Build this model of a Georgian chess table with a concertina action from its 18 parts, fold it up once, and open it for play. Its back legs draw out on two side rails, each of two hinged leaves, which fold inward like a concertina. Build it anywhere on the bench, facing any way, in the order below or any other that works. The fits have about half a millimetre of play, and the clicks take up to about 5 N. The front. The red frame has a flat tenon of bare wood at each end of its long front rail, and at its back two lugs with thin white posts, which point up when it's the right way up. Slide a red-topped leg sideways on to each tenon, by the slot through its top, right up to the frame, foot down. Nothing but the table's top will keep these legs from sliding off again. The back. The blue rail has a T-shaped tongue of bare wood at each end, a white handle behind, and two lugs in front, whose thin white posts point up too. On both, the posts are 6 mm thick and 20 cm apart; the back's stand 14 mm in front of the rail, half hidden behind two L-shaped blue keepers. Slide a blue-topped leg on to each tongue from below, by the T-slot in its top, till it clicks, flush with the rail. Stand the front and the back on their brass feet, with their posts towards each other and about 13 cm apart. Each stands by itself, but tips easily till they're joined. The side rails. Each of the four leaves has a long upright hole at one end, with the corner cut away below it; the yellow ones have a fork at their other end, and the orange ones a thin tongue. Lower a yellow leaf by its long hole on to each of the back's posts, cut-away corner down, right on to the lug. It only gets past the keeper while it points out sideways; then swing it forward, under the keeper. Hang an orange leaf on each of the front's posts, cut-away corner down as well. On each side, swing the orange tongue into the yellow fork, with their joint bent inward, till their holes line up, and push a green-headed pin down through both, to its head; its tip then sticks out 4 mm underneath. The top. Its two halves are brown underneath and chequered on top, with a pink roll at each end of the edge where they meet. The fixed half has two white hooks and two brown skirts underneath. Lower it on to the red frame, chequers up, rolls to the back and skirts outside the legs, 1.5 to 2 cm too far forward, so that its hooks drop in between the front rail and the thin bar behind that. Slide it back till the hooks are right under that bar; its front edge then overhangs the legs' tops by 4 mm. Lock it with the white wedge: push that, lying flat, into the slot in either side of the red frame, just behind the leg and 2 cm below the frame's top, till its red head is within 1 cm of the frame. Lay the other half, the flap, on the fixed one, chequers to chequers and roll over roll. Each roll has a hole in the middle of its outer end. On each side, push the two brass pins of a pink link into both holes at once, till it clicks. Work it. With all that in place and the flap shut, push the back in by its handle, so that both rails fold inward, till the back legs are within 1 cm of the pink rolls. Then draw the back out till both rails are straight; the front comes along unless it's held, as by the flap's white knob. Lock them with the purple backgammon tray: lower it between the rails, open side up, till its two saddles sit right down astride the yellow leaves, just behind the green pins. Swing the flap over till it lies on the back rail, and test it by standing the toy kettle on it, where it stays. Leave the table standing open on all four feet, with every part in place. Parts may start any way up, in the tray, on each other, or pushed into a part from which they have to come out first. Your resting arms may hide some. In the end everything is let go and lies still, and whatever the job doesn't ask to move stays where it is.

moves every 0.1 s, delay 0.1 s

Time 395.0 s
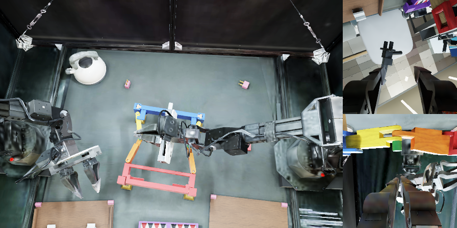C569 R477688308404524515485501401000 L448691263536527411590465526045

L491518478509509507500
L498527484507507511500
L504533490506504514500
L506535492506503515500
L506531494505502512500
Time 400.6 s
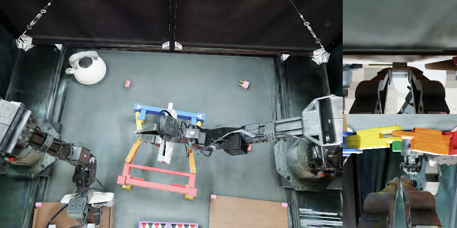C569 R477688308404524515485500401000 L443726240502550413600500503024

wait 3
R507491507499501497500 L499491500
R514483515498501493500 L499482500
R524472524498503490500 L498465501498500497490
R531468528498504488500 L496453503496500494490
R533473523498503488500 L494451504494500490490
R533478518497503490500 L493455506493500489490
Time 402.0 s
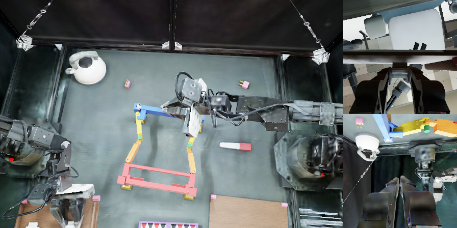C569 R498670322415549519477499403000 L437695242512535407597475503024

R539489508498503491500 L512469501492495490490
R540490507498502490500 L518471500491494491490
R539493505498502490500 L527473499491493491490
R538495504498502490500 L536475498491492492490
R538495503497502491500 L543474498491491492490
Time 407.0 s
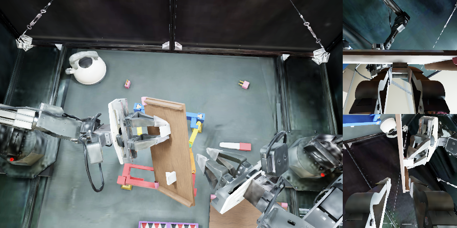C569 R519636284435532569427447456027 L502640297595470491488438578024

R499512490507500501500
R500513489507500500500
R500512491506500500500
R500510492506500500500
R500509493506500500500
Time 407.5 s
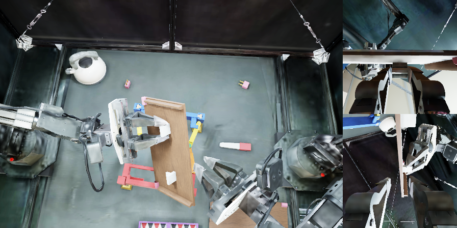C569 R519640280435527571428449454027 L502640297595470491488438578024

R500509493506500500500
R500509493505500500500
R501507494505500500500
R502505496504499500500
R502503497504499500500
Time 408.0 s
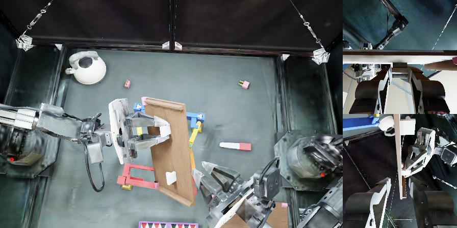C569 R518643278435524572428449452027 L502640297595471491489438578024

R501502498503500499500
R501501498503500499500
R501501498
R501501498
R501501498
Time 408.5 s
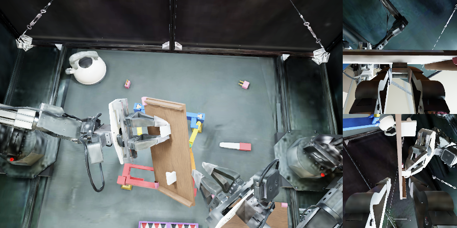C569 R518643278435524572428450452027 L502640297595471491489438578024

hold
hold
hold
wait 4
R494502506
R489504510500500501500
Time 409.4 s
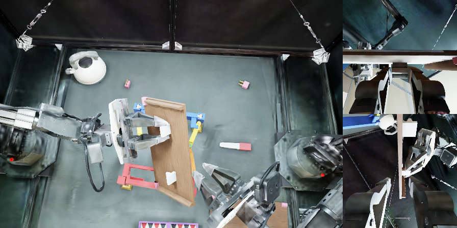C569 R518643277435523572428451451027 L502640297595471491489438578024

R487505514
R488505516500501502500
R490504514
R492503512
R493502510
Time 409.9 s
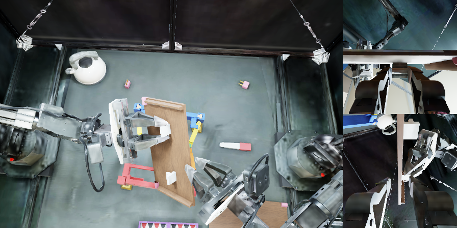C569 R514645281434521572429451449027 L502640297595471491489438578024

R494502509
R494502510
R493502511
R495501509
R497501507
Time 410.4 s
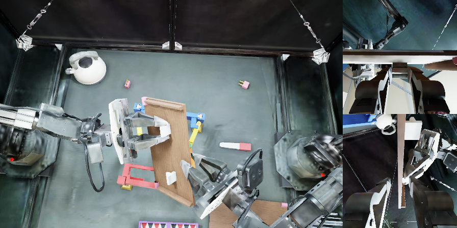C569 R512646284434521572429451449027 L502640297595471491489438578024

R498501505
R498501503500501501473
R499500503500501500473
R500499502500501500485
R500500502499501500495
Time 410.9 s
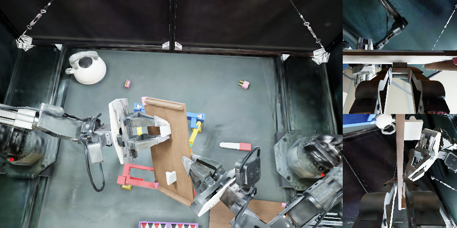C569 R511646284434521572429451449006 L502640297595471491488438578024

R500500501500501500494
R500499501500501500494
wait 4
L500500500500500499515
L500500499500500500515
L500501500500500500513
L500502500
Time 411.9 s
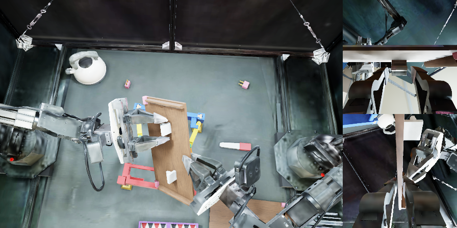C569 R511647285435521573428451451006 L502640297595470491488439578036

R499498498 L500502499
R499498498
R499498498
R500499500 L490505500
L479508501
L471510502
L468512502
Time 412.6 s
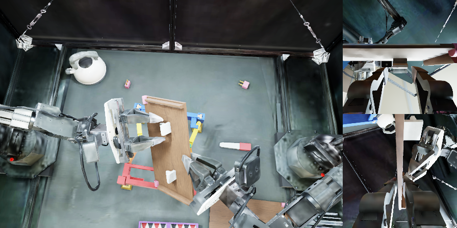C569 R511646285435521573428451451006 L499641297595470491488439578037

L473500513501497502500
L478489522501494503500
L479482531501492503500
L478483533501491503500
L477484532500491504500
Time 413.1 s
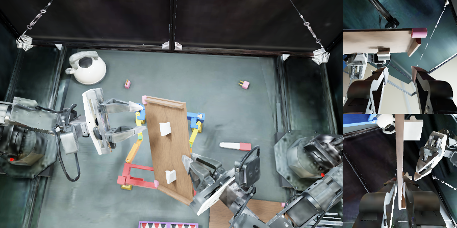C569 R511646285435521573428451450006 L488636304596471496484438577037

L476487531500490505500
L475490531500490506500
L477492528499491506500
L483504527498491512500
L489513526497492516500
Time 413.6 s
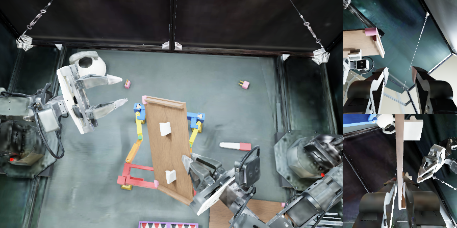C569 R511646285435521573428451450006 L478629317597477510478436574037

R496497497505499495494 L495520523496493519500
R492495494511499489494 L497523522496493520500
R488493491514500486494 L497526518495494521500
R487493490515500485494 L496527517494494521500
R487492491515500485494 L493527516494494521500
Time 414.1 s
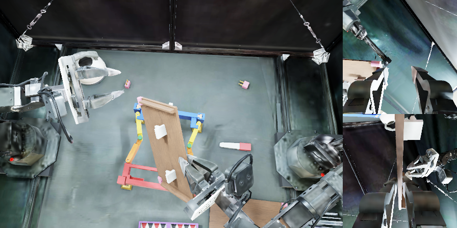C569 R509645284437520575423468444006 L475638326598507519490435575037

R487493491515500485494 L490525515494494521500
R487493491515501485494 L486525513494495521500
R488493491514501485494 L483524512493495520500
R489496490514501484494 L481522511493495520500
R489497491513501484494 L479521509493495519500
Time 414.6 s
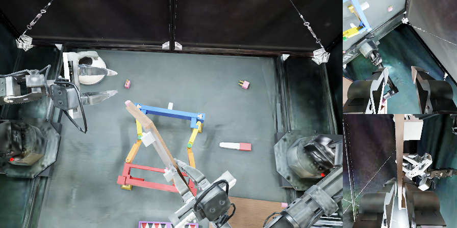C569 R504643280442517580420503441006 L469650331589538525504440580037

R489501491513501484494 L486513506496496513500
R490503491512501484494 L494506504498498506500
R490508491513501484494 L499501503
R491512490512501484494 L501500502
R491517490512501484494 L501499503
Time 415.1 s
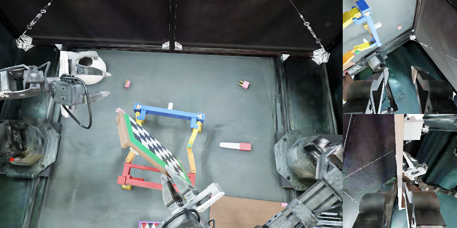C569 R499646277448515584425538446006 L464654332582551525509445583037

R492519491512501484494 L501499503
R492522491512501483494 L501500503
R493522492512501483494 L501500502
R493522492512501484494
R494523492512501484494
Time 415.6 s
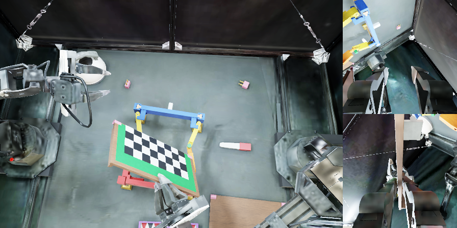C569 R496656274453513587440568458006 L465653333582551526508445583037

R495523492511501484494
R495522493511502484494
R496522493511502483494
R496523493511502483494
R497523494511502483494
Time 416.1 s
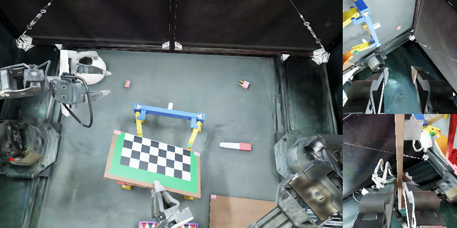C569 R494669272458509590463589475006 L465654333582551526508445583037

R498523494511502484494
R499524495510502484494
R499521495509502486494
R499514495506502490494
R500510496504501493494
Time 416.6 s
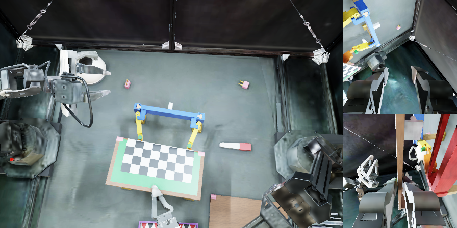C569 R493680271462504593489599491006 L465654333582551526508445583037

R500508497503501495494
R500507497503501495494
R500505497502501496494
R500504497
R501504496
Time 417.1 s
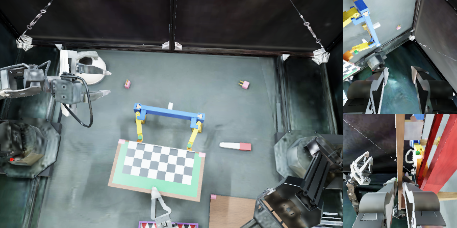C569 R492686270464502593500600498006 L465654333582551526508445583037

R500504497
R501504498
R501501497
R501499498
R500498498
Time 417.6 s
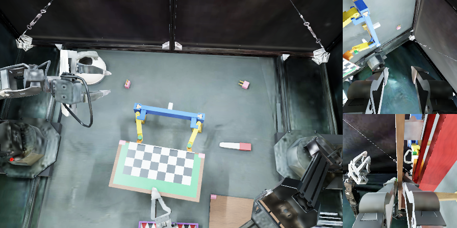C569 R492688270464502593501600498006 L465654333582551526508445583037

R500498498
R501497497
R501497497
R501497497
R500497498
R500497499
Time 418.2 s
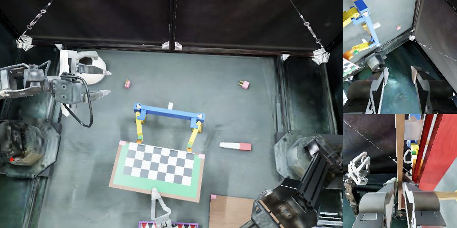C569 R492688270464502593500600497006 L465654333582551526508445583037

R501497499
R501498500
R500498500
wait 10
R501504500
R502506499
R502509500
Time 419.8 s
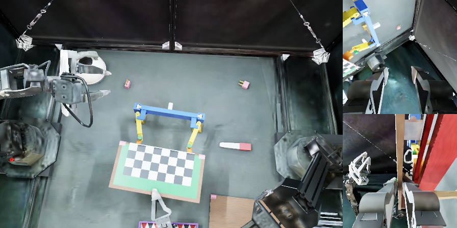C569 R493688269464503593499600497006 L465654333582551526508445583037

R502512500
R501515500
R501517500
R501519500502499498494
R501520499502499498494
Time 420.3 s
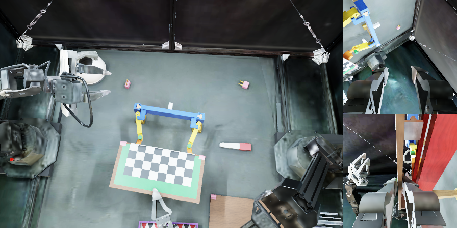C569 R493689269464503593497600496006 L465654333582551526508445583037

R501518499502499497494
R501518499502499497494
R502519500502499497494
R502517500502500498494
R502517499
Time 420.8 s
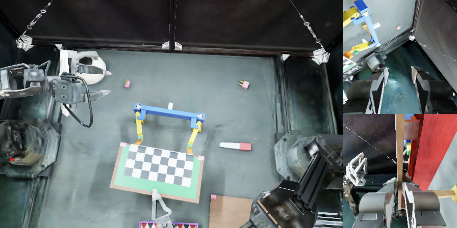C569 R492692269464503593497600496006 L465654333582551526508445583037

R501519499
R501516499
R501513499
R501511499
R500511499
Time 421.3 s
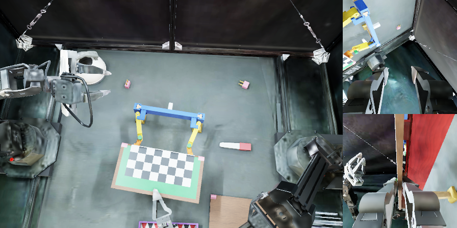C569 R493694269464502593498600497006 L465654333582551526508445583037

R500511499
R500508499
R500505499
R500502499
R501502500
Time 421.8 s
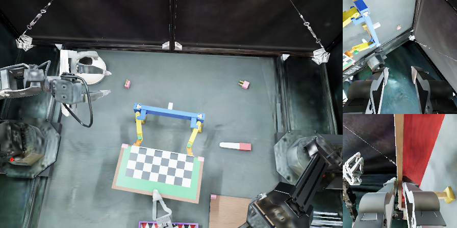C569 R493697269464502593499600497006 L465654333582551526508445583037

hold
hold
R501501500500500499514
R500501500500499499510
R501500500500500500508
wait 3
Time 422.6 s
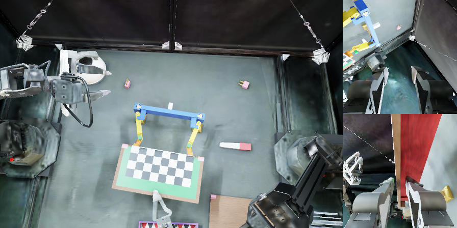C569 R493697269464502593499600497016 L465654333582551526508445583037

R504500492
R507499483
R511498470498500499500
R513496462496499499500
R512496467495500499500
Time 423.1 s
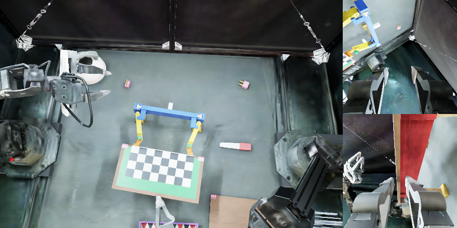C569 R496697263464503593499600497016 L465654333582551526508445583037

R508494475489500497484
R504491483483501495484
R500486490478501495494
R498480492476500496500
R497478492475499497500
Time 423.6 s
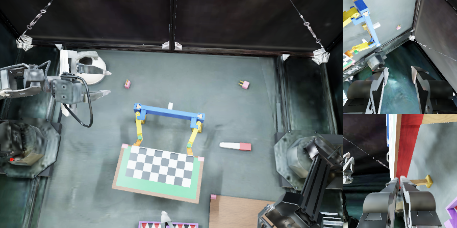C569 R499696254466523591506597478000 L465654333582551526508445583037

R496478492475499497500
R496476491475498498500
R496475491475498499500
R497473489475497500500
R497472488475496500500
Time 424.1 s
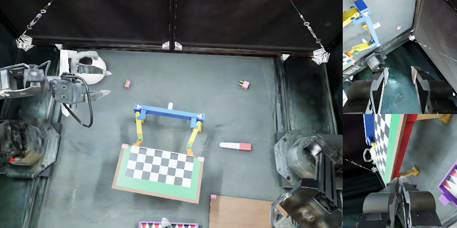C569 R499690249466554577512584446000 L465654333582551526508445583037

R498470485475495500500
R498469484476495501500
R499467483476495501500
R499464482476495502500
R500461481475494503500
